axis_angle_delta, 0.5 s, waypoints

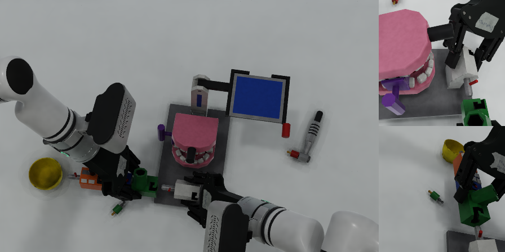R 312 18 56, 39 60 -70, 90 -10 42, 29. L 322 113 58, -19 -47 -86, -98 12 16, 28. Camera 91 13 1029, 33 1 -94, 3 -100 0

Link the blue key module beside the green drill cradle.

right position: 0.1 0.0 0.1; rotation: -0.12 0.13 0.98 0.1; gripper: 0.0
left position: 0.2 -0.6 0.0; rotation: 1.00 0.01 -0.08 1.1; gripper: 0.0
